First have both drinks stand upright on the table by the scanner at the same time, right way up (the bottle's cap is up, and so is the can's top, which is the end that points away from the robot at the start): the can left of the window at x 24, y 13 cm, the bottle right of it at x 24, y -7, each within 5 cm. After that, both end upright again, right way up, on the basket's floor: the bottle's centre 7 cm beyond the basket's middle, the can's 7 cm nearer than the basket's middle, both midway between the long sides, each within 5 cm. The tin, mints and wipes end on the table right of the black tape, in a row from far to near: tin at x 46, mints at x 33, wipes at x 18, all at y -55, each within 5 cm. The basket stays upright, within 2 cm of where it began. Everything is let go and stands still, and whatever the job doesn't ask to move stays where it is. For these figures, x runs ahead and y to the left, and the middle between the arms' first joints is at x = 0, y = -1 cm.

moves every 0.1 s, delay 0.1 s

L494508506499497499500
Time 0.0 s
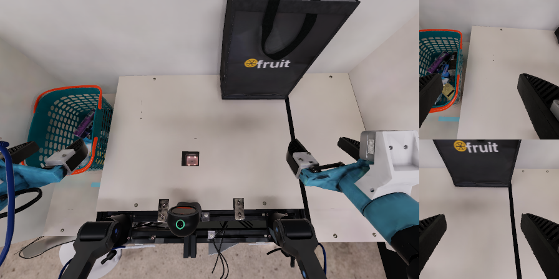C573 R558589276497565576600499504093 L415591276500566576600498502094

L488516512498493499500
L482524518496490498500
L479527522494489496500
L474528521491487495500
L474529520490488495500
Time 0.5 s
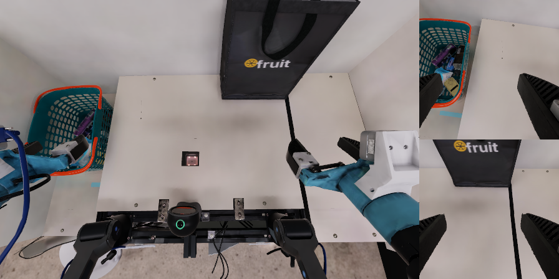C573 R558589276497565576600499504093 L408598280492571570599497514094

L475529518489488494500
L475530517488489494500
L474529515488489493500
L474528515489489493500
L474526515489489493500
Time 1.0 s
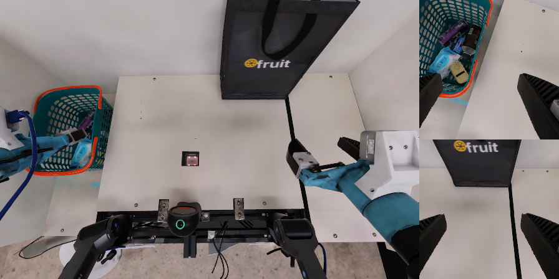C573 R558589276497565576600499504093 L397612286488584553595494532094

L474525514490489493500
L473525513491489493500
L474527511490489492500
L474528511491490492500
L474528511492490492500
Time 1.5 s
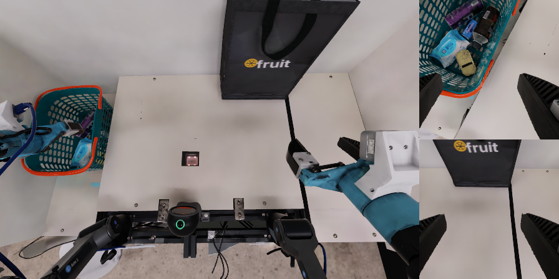C573 R558589276497565576600499504093 L384626290490593535587492548094

L475529510492490493500
L475529511492490493500
L476529511493490493500
L475529511494491493500
L476530510494491493500
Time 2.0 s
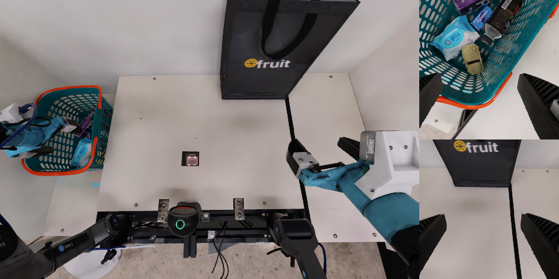C573 R558589276497565576600500504093 L373640293495598521579491560094

L477531511494491493500
L480533511494491493500
L482535510494492493500
L486537509494493493500
L489537509494493493500
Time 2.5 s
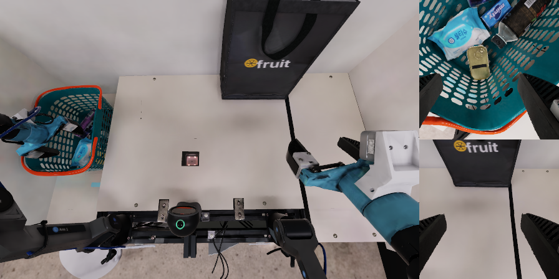C573 R558589276497565576600500504093 L365655295504599510572491569094

L493538508494493493500
L495538508494494493500
L497526506496496495500
L499523504496496495500
L500521502495496495500
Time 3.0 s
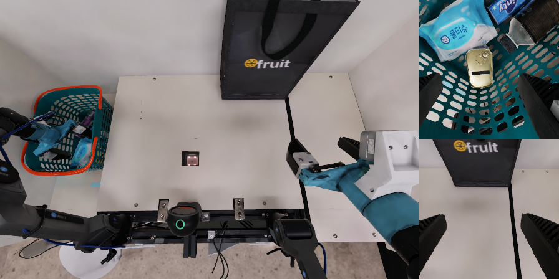C573 R558589276497565576600500504093 L364668296511599501567492573094

L501521501495496494500
L502515501496497496500
L503512499496498495500
L504510498496498495500
L504510497496499495500
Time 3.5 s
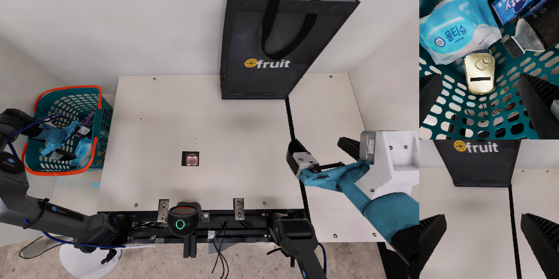C573 R558589276497565576600500504093 L364676296517598495565493576094

L505509497496499495500
L504508498497499496500
L504508498498499497500
L504508498
L503507499
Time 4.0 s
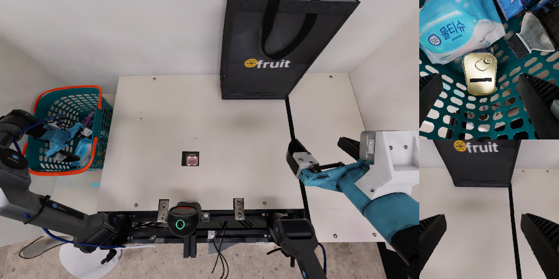C573 R558589276497565576600500504093 L365680295520598492565493576094

L503505500
L503504500
L503503499
L503503499
L503503499
L503503500
L503503500
L502502500
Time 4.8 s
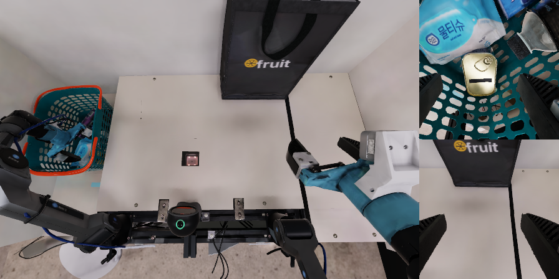C573 R558589276497565576600500504093 L365680295520598491564493576094

L502502500
L502502500
L502502499
L501502499
L502502500
L502502500
L502502500
L501502500
L501502500
L501502500
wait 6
L505507494499498500481
L510515488499497500481
L511521488498495500490
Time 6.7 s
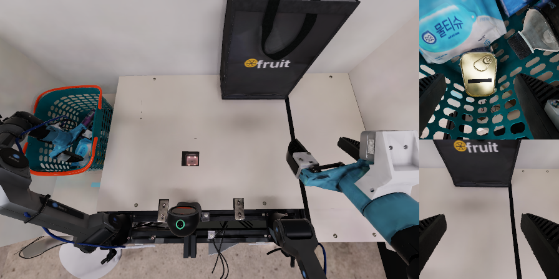C573 R558589276497565576600500504093 L367684293522597490563493578076

L509521492499495501500
L504513498500496502500
L502513499
L502514500
L502512501
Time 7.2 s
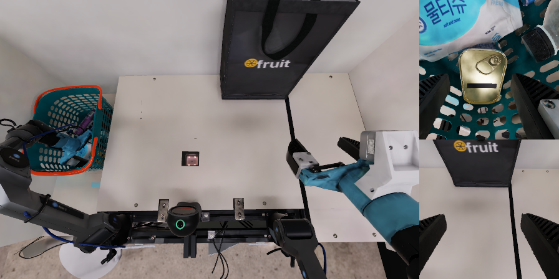C573 R558589276497565576600500504093 L369691290521597491559495581076

L502511501
L502510501
L502510501
L503509501
L503506501
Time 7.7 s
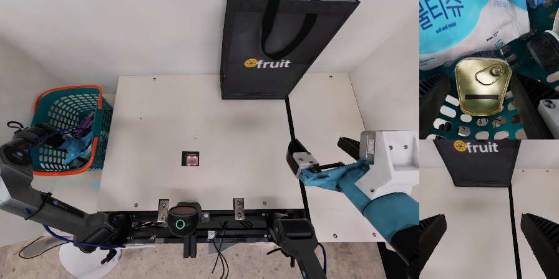C573 R558589276497565576600500504093 L369695290521597491558495581076

L503506501
L503507502
L503506502
L503504501
L503501501
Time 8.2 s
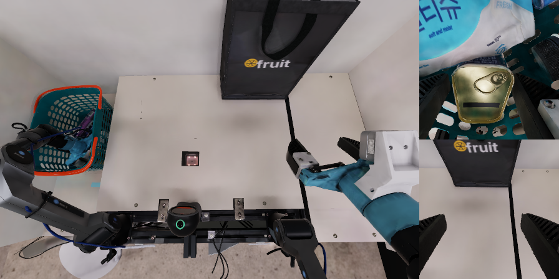C573 R558589276497565576600500504093 L369697290521597491558495582076

L503500501
L503500501
L503500502
L502500502
L502500502
L502500502
L502499502
L502499502
L502499502
L502499501
L501499501
L501499501
L502499501
L501499501
hold
L501499501
L501499501
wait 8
L500500500500500500460
L500500500500500500460
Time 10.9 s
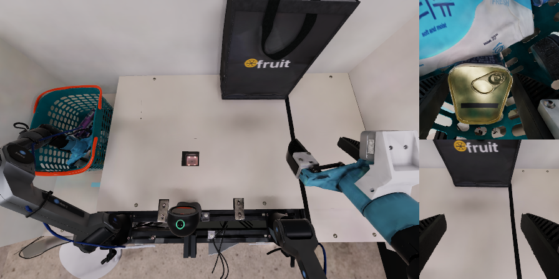C573 R558589276497565576600500504093 L370698290521597491558495581061

L500500500500500500460
L500500500500500500460
L500500500500500500460
L500500500500500500460
hold
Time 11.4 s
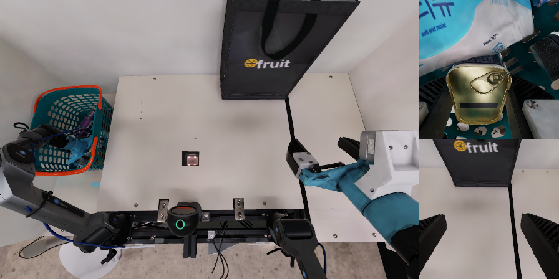C573 R558589276497565576600500504093 L370698290521597491558495581054

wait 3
L499490499
L498481497
L497473497
L496467496
L494466497500500501490
L491466499501500503490
L487462502503499504490
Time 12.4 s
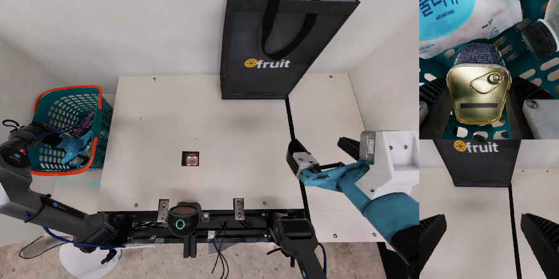C573 R558589276497565576600500504093 L370688290522597491559494580054

L485458503504498505490
L485453504505497506490
L486450505506497508490
L487450505507496508490
L488449504508495509490
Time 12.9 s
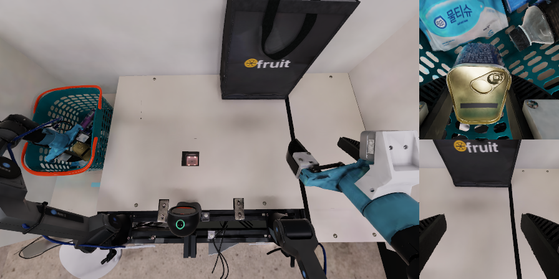C573 R558589276497565576600500504093 L367672292514599498558493581054

L491449504509494509490
L493449504509494509490
L497450502510493508490
L501451502510493508490
L506452502510492507490
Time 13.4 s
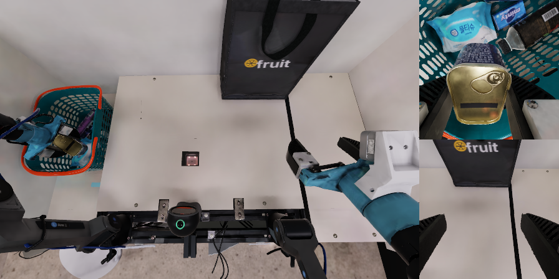C573 R558589276497565576600500504093 L364653295503599512552488585054

L510453502510492506490
L515456502510492505490
L519458501510492504490
L526464502509492503490
L531470502508492501490
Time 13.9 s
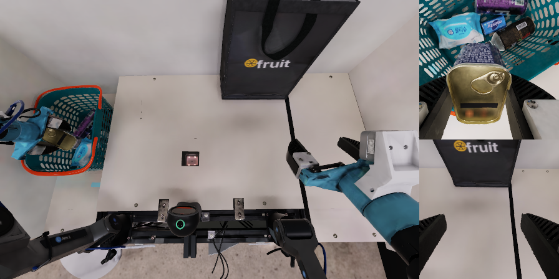C573 R558589276497565576600500504093 L372637296495597525544480587054

L536478502507492499490
L538483501505492498490
L539489501504493497490
L539492502503494496490
L539495501502494495490
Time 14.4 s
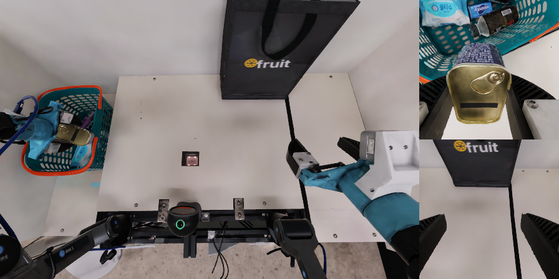C573 R558589276497565576600500504093 L390633297497596529536474590054

L539496502502494495490
L539497501501495495490
L539498501501495495490
L539498501500495495490
L539499501500495494490
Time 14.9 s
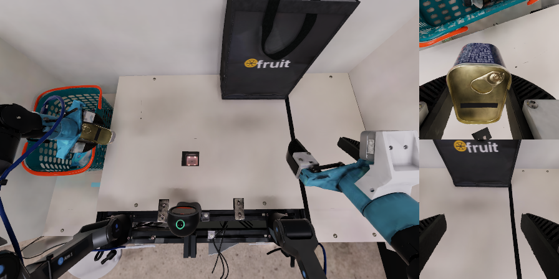C573 R558589276497565576600500504093 L408634297504596527528473592054

L539499501499495494490
L539500501499495494490
L540501501498495494490
L541503500497496494490
L542505500496496493490
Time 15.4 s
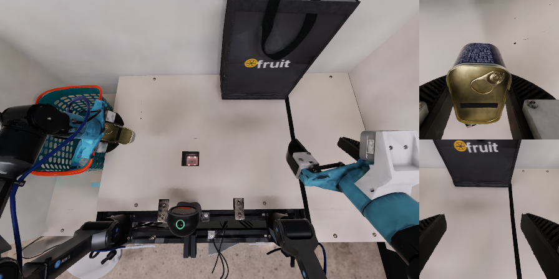C573 R558589276497565576600500504093 L425635297510597524522474594054

L542505500495495493490
L543505500495495493490
L543505501495495494490
L543505502494496494490
L542506503494496494490
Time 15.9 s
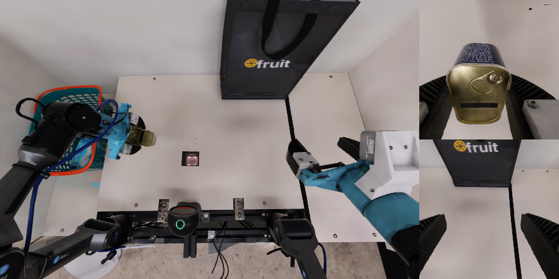C573 R558589276497565576600500504093 L442640295516598514517483597054

L540511502493496495490
L539515500492496495490
L533521501492496496490
L526523503494497497490
L518516506498497497490
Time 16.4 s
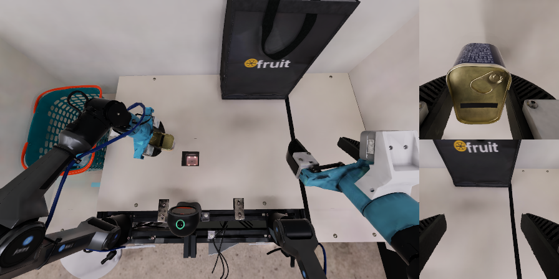C573 R558589276497565576600500504093 L456650293520598501513497599054

L512514507500498498490
L508514505
L506515503
L504514503
L503511503
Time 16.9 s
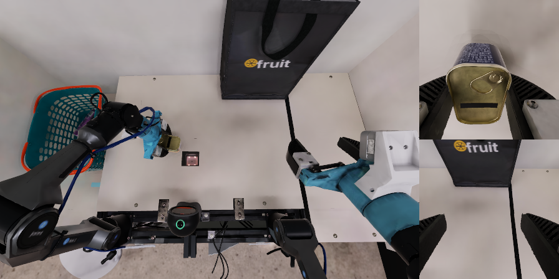C573 R558589276497565576600500504093 L459657294521598500512498599054

L503508504
L503507504
L503507504
L502507503
L502507503
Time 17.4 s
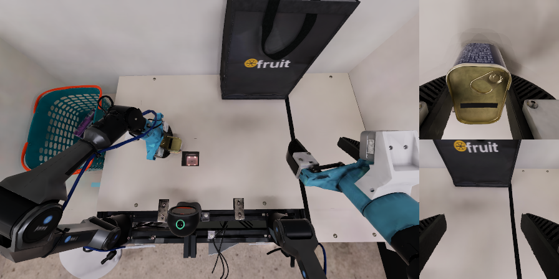C573 R558589276497565576600500504093 L459661294521598500511497599054

L502504503
L502501503
L502499503
L502499503
L502500502
L502499502
L501499503
L501500502
L501499502
L501499502
L501499502
L501500502
L501499502
L501499502
L501499502
L501499502
L501499502
L501500502
L501500502
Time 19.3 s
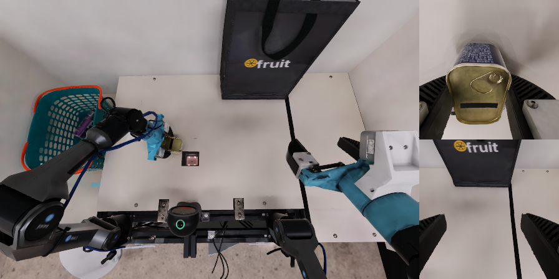C573 R558589276497565576600500504093 L459662294521598501511497599054

hold
hold
hold
L500499501499500499540
L500499501499500499540
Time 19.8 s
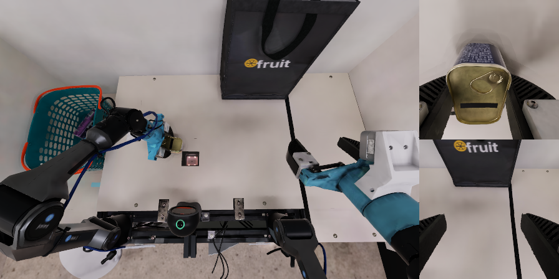C573 R558589276497565576600500504093 L459662294522598501511497599060

L500499501500500500534
L499500502500499500513
L498500502
L498500501
L498500502
L498500502
L498500501
L498500501
L498489501
L498479500
L496468500501500501500
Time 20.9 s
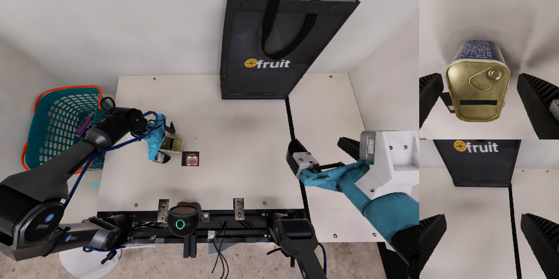C573 R558589276497565576600500504093 L460661295523597501511496599093

L492462498501501501500
L481464498503505503500
L471468498506508505500
R491506506501495500500 L461476500508511507500
R483512511502490499500 L455482501509513508500
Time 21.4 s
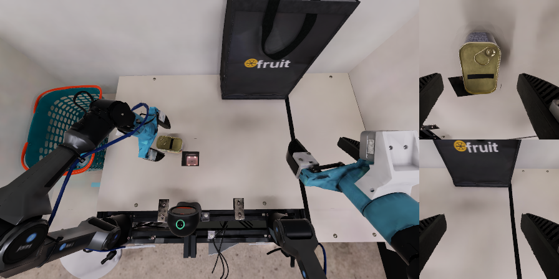C573 R558590276497565576600499505093 L455646295522597506518489598093

R474516516501485498500 L452488501509514509500
R468516518500483498500 L450493499507515510500
R465517517499482498500 L450496498506515510500
R464519517497482498500 L450497498505515511500
R463519515495481497500 L451498498505515511500
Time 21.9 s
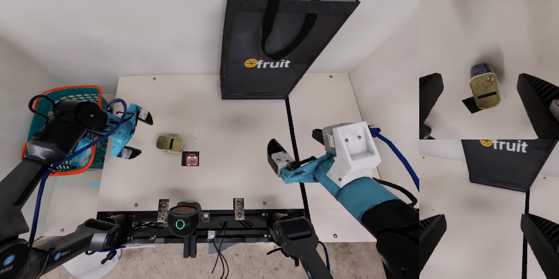C573 R546597281481566573596496528093 L438642297515598516538480590093

R462518514494481496500 L451498498504515511500
R461518512494482496500 L451498498503515511500
R461517511494483496500 L451497498502516511500
R461515511495484496500 L451497497502516511500
R461513511495484496500 L451497496501516511500
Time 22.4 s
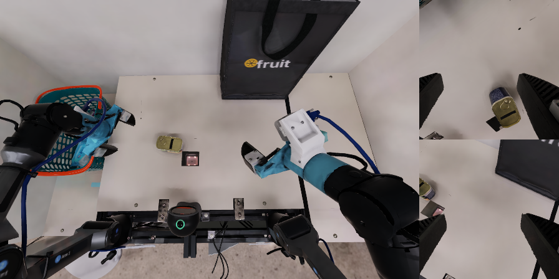C573 R531606285469575558585495552093 L420640297507598519558480579093

R461512511496484496500 L452497496501515511500
R461512511496484496500 L452497497500515511500
R460512509496484496500 L452496497500515511500
R460512509496485496500 L452495498499515511500
R460513508496485495500 L452496499498516511500
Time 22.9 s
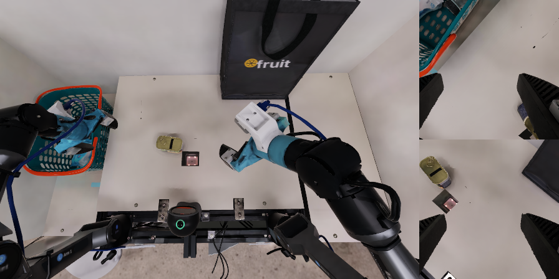C573 R515613288464583543571494571093 L402639297499598521576487564093

R460514508496486495500 L452498499498516510500
R461515507496486495500 L451500498496516510500
R462516506496486495500 L452501498496516510500
R462516505496486495500 L452502498495516510500
R462517504496486495500 L452504497494517509500
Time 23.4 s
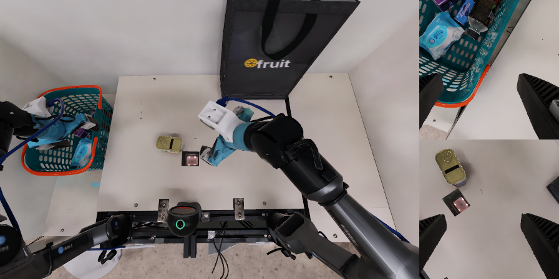C573 R500621291464588530554494584093 L384639297493598520589497546093

R462518503496486496500 L453507497493517509500
R463518503496486496500 L453510497491518508500
R463519503496486495500 L456516497489518508500
R463519502496486495500 L458520498488519507500
R464520501496487495500 L463526497486519506500
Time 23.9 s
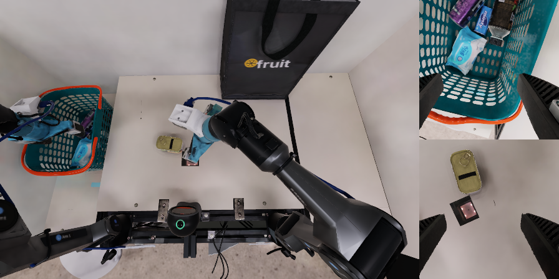C573 R484629293466592519537495593093 L367645297488599512597509521093

R465521501496487495500 L466530497484519506500
R467523501496488496500 L471534497483519505500
R469525501495489496500 L474536497483518504500
R475524500495491496500 L479537498483517504500
R480522499496493496500 L482538499483516503500
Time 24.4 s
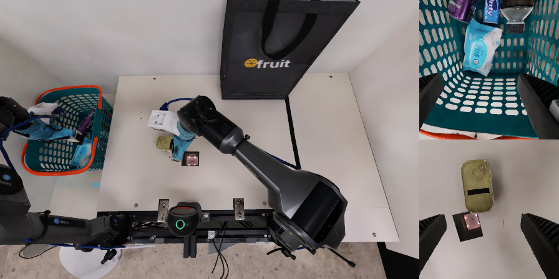C573 R471640294470595508521498598093 L357660296486599494599514492093

R488513498497496498500 L488525499488511503500
R493508499 L491522500490509502500
R496505499 L492520501491507502500
R496504499 L492521501491507502500
R496503500 L493515500493505502500
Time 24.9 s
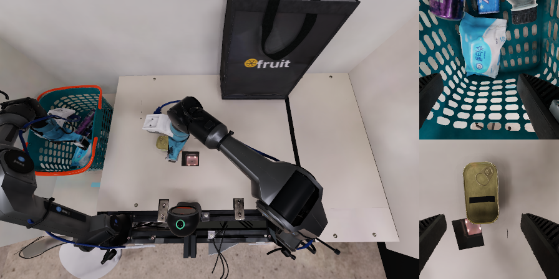C573 R469645294472596505518500598093 L354672297483597482597513478093

R497502500 L494512499495504501500
R497501500 L494510500496503501500
R497500500 L494510500496503502500
R497500499 L494509500496502502500
R497501499 L494508500497502502500
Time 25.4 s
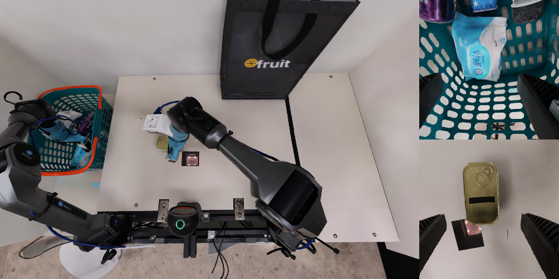C573 R468645294472596505518500598093 L354677296483596478596511473093

R497501500 L495505501498502502500
R497501500 L495505500
R497501499 L495506501
R497500499 L494506501
R497500499 L495505500
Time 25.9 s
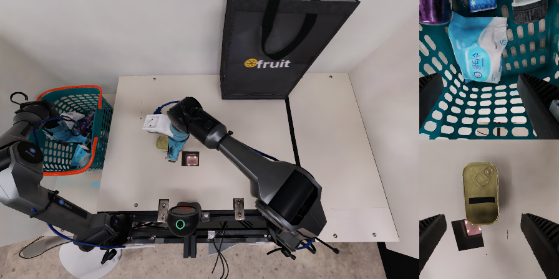C573 R468645294472596505518500598093 L353680296483596477595510472093

R497500499 L496502499
R498500499 L496500499
R498500500 L496500498
R498500500 L496500498
R498500499 L496500498
R497500499 L496500498
